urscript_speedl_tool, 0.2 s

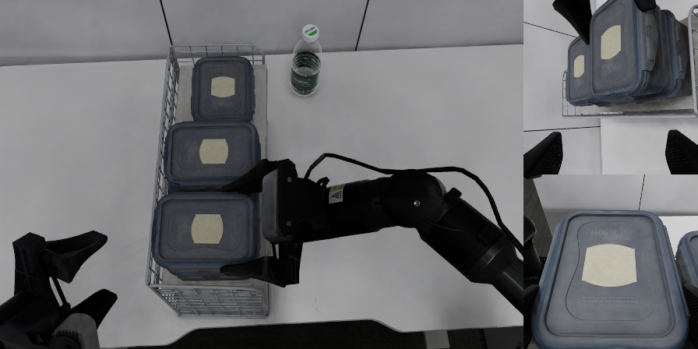R -33 603 196, -88 48 0, -1 -2 100, 93. L -177 549 131, 47 55 69, -1 78 -63, 71. Camera 937, 0 91 41, 100 0 0

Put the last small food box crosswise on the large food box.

speedl(in_tool([-0.029, 0.019, 0.020, 0.03, 0.04, 0.00]), a=5) # right
rq_move(51) # right
speedl(in_tool([0.000, 0.000, 0.000, 0.00, 0.00, 0.00]), a=5) # left
rq_move(74) # left
